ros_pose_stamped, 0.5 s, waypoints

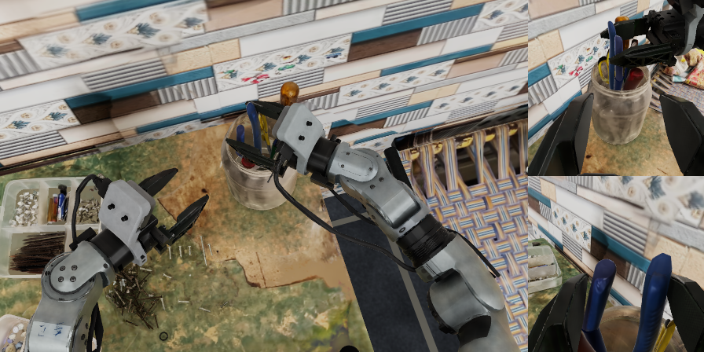R 444 -3 218, 65 75 -10, 76 -64 10, 53. L 363 88 236, 55 -80 -22, -82 -57 1, 49. Camera 129 43 828, 36 -8 -93, -23 -97 0
right_pose: {position: {x: 0.4443, y: -0.0027, z: 0.2178}, orientation: {x: -0.656, y: -0.343, z: -0.625, w: 0.249}}
right_gripper: {position: 0.0530}
left_pose: {position: {x: 0.3629, y: 0.0879, z: 0.2363}, orientation: {x: 0.692, y: -0.360, z: 0.552, w: 0.294}}
left_gripper: {position: 0.0490}

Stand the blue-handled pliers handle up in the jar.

right_pose: {position: {x: 0.4410, y: -0.0065, z: 0.2172}, orientation: {x: -0.657, y: -0.340, z: -0.626, w: 0.246}}
right_gripper: {position: 0.0672}
left_pose: {position: {x: 0.3630, y: 0.0878, z: 0.2365}, orientation: {x: 0.692, y: -0.359, z: 0.553, w: 0.295}}
left_gripper: {position: 0.0499}
